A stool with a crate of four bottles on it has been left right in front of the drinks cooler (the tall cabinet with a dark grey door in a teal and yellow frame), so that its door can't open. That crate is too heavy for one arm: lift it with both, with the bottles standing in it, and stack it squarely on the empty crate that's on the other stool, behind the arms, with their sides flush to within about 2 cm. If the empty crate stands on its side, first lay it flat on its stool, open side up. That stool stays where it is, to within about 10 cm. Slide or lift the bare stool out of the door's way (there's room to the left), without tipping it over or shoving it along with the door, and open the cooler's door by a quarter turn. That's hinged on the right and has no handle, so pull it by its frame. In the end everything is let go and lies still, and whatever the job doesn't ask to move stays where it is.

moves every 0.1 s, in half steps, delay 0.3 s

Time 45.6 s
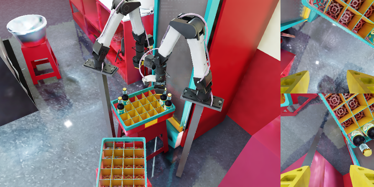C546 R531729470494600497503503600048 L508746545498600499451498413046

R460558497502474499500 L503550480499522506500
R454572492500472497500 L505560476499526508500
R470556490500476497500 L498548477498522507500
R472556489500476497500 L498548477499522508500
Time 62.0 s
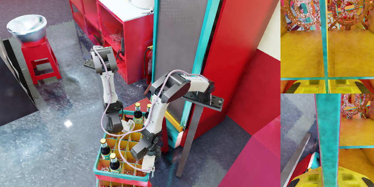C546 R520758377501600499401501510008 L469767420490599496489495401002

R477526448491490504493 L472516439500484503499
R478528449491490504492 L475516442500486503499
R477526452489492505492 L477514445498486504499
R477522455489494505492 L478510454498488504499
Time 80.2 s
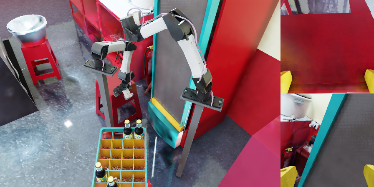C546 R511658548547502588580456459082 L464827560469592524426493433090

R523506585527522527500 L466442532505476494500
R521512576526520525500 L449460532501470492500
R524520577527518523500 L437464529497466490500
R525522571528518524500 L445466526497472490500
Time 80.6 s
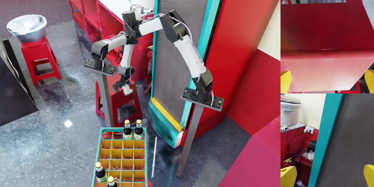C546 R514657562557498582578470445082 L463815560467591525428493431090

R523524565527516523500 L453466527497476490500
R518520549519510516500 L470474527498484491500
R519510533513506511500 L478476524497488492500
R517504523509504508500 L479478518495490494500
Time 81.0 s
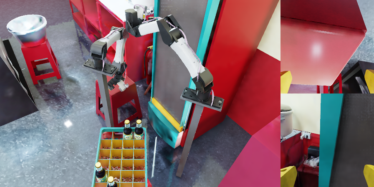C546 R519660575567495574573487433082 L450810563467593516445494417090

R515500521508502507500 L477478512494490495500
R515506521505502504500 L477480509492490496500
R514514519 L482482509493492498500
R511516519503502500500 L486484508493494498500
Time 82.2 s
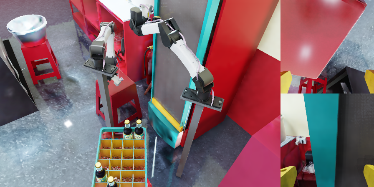C546 R526661582572494569569494428082 L441805567471595508459495409090

R498508511 L500488507
R497508510 L500490507
R498506507 L501494504
R496502505
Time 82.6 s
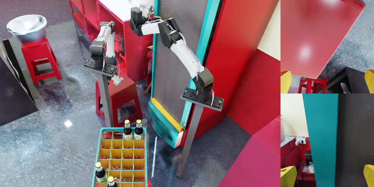C546 R526661582572494569569494428082 L441805567471595507459495409090

R497498502 L499500496
R498496501
hold
hold
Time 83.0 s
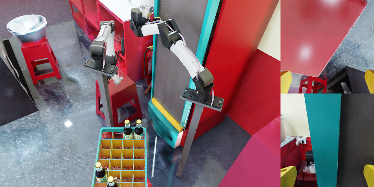C546 R526662583572494570569495428082 L441804568471595507459494409090

hold
R505500506500504500483
R509500513500504500483
R513502515498506501490
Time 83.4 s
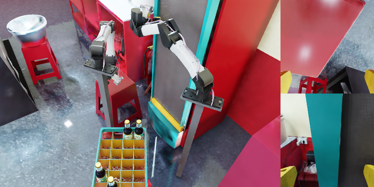C546 R526662583571494570570495428082 L441804567471595507459494409090

R518508514496506498500
R515512514495506496500
R513514511495506496500
R510516507493504498481
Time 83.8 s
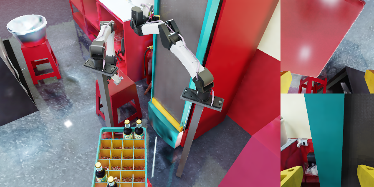C546 R528660585573494569569498427066 L441804567471595507459494409090

R508512504492502496481
R510510503495502496460
R507504502497502500460
R506504501499502498466
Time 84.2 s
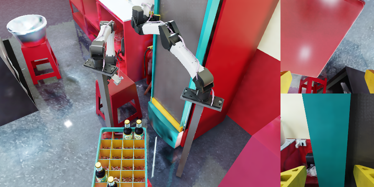C546 R529661587573494568568496426048 L441804567471595507459494409090

R504504502499500498468
R504504502500500500468
R504504502500500500468
R504504502
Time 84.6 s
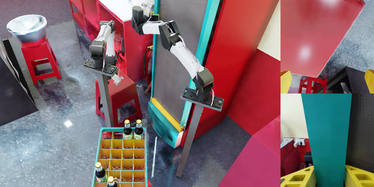C546 R529661587574494567567496426032 L441804567471595507459494409090

R504504502
R504504502
R504504502
R504504502
R504504502
R504504502
R504504502
R490502493499498498490
R478500484499494498490
R454500467499486498490
R432500451497480500490
R441500454498484501490
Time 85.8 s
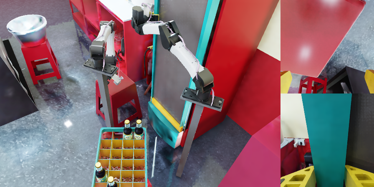C546 R529661587574494567567496426032 L441804567471595507459494409090

R430500445498482501490
R425500436500480500490
R418500426500476500490
R433498440500482500490
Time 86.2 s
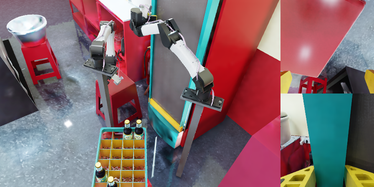C546 R524661583568494573573495432033 L441804567471595507459494409090

R437498437498482501490
R438498436498482501490
R431498426498476501490
R446498440498482501490
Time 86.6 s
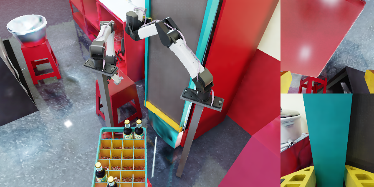C546 R513662573559494580580495441032 L441804567471595507459494409090

R445498436500480500490
R445498431501478502490
R439498421501474502490
R450498435498480501490
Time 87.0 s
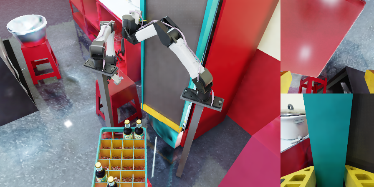C546 R506662565552494585585495448032 L441804567471595507459494409090

R453498433498480501490
R452498428498478501490
R446498416500472503490
R458498432500478503490
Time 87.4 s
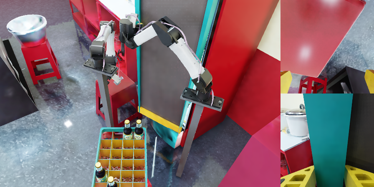C546 R498662554542494591591494458032 L441804567471595507459494409090

R460498428500478503490
R459498424500478503490
R453498413500472503490
R464498430500478503490
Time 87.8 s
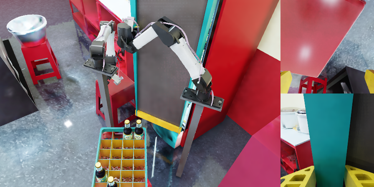C546 R492662544532494595594494468032 L441804568471595507459494409090

R464498424500478503490
R466496420500476503490
R463496408500472503490
R468498422500476503490
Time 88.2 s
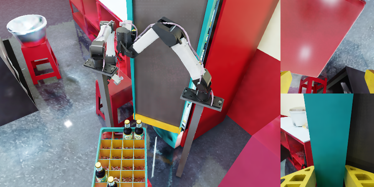C546 R488662534523494597597494477032 L441804568471595507459494409090

R471496420500476503490
R474496417500476503490
R473496406498472501490
R476496421498476501490
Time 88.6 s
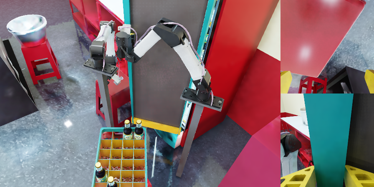C546 R484662523513494599599494487032 L441804568471595507459494409090

R480496418498476501490
R480496415500474503490
R482496404500472503490
R484496417498476501490
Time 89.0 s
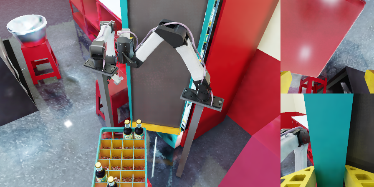C546 R482662511502494600600494498032 L441804568471595507459494409090

R487496415498474501490
R489496414498474501490
R489496401498470501490
R491496417498476501490
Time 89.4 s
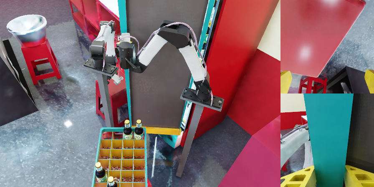C546 R481662499491494599599494508032 L441804568471595507459494409090

R494496415498474501490
R498496412498474501490
R501496400498470501490
R500496416498474501490
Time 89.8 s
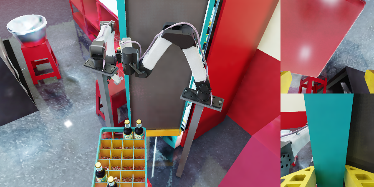C546 R481662488481494598598494519032 L441804568471595507459494409090

R503496416500474503490
R504496415498474501490
R511496403498470501490
R508496417498474501490
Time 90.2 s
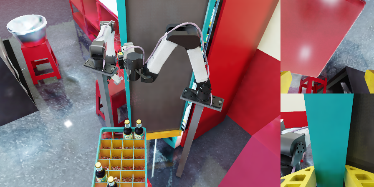C546 R482662477471494596596494528032 L441804568471595507459494409090

R512496415498474501490
R514496415498474501490
R520496406498470501490
R526496394498468501490
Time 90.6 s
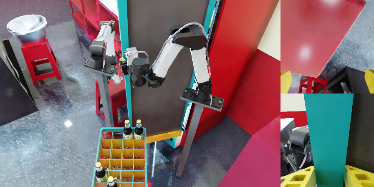C546 R485662465462494592592494538032 L441804568471595507459494409090

R531496393498466501490
R519496421498474501490
R516496434498478501490
R515494439498480501490
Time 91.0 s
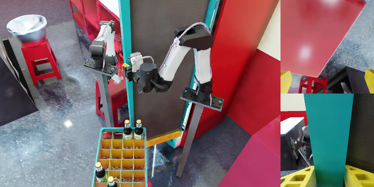C546 R489662453451494587587494549032 L441804568471595507459494409090

R518496437498478501490
R522496432498478501490
R514494448498482501490
R504494465498486501490
